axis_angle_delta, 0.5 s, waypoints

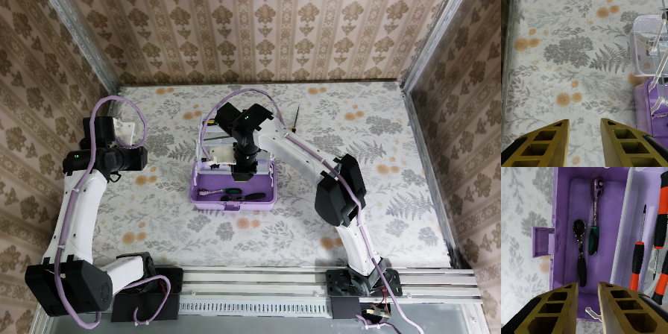R 274 40 153, -6 23 -97, 99 11 -3, 17. L 300 328 209, 57 0 -82, -2 -100 -1, 25. Camera -150 -38 954, 48 5 -87, 2 -100 -5

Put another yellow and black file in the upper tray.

right position: 8.2 -14.6 2.2; rotation: -0.27 -0.96 0.02 4.5; gripper: 1.7
left position: 0.0 0.0 0.0; gripper: 2.6
